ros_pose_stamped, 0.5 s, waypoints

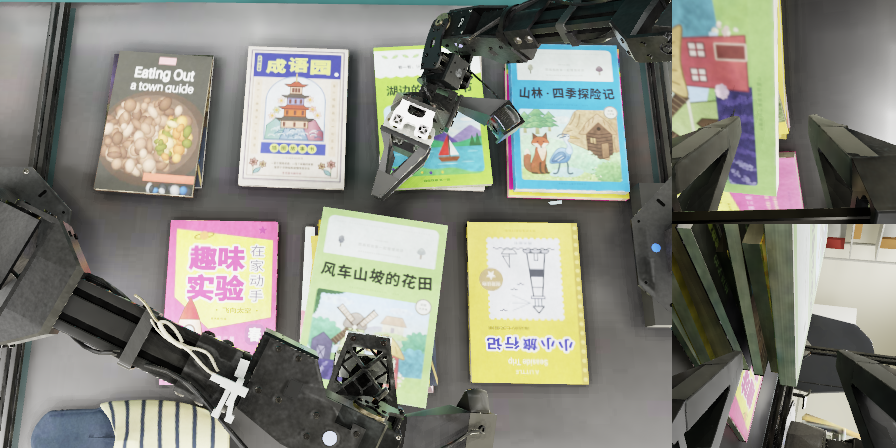R 64 -45 92, -89 39 -22, -20 8 98, 52. L -186 -13 115, 13 -3 -99, -98 13 -13, 37. Camera -169 0 809, 25 2 -97, 2 -100 -2
right_pose: {position: {x: 0.0640, y: -0.0448, z: 0.0923}, orientation: {x: 0.429, y: -0.653, z: -0.524, w: 0.340}}
right_gripper: {position: 0.0520}
left_pose: {position: {x: -0.1865, y: -0.0126, z: 0.1154}, orientation: {x: -0.659, y: 0.749, z: -0.052, w: 0.040}}
left_gripper: {position: 0.0366}

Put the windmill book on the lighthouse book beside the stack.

right_pose: {position: {x: 0.0582, y: -0.0408, z: 0.0894}, orientation: {x: 0.434, y: -0.653, z: -0.520, w: 0.339}}
right_gripper: {position: 0.0514}
left_pose: {position: {x: -0.1871, y: -0.0139, z: 0.1139}, orientation: {x: -0.658, y: 0.750, z: -0.053, w: 0.038}}
left_gripper: {position: 0.0355}
